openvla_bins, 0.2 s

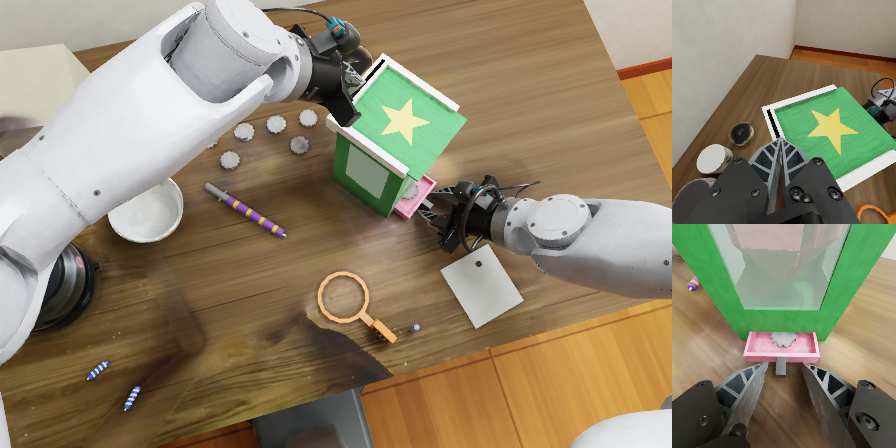R 157 -34 908, -60 -22 77, 60 -76 25, 37. L 28 -187 727, 55 -12 83, 51 83 -22, 0. Camera 870, 4 -28 -96

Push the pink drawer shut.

125 125 128 128 128 128 111 128 128 128 128 128 128 0
